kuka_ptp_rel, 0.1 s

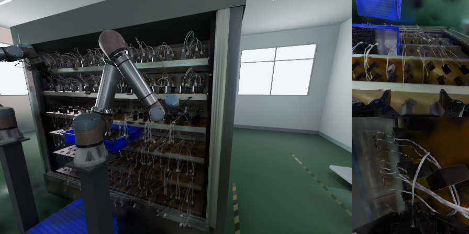R joints 27 -72 131 -173 -25 219, 547 -651 118, 88 26 -39, -42 9 -90, 3. L joints 73 -127 112 -102 -82 -15, 367 462 364, 49 -2 -87, 0 100 -2, 87. Camera -471 -1025 295, 92 33 -19, 34 -94 0

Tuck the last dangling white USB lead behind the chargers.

R: PTP_REL {A1 0.37, A2 0.25, A3 -0.07, A4 0.41, A5 -1.52, A6 -0.41}
R: GRIP(0.0)
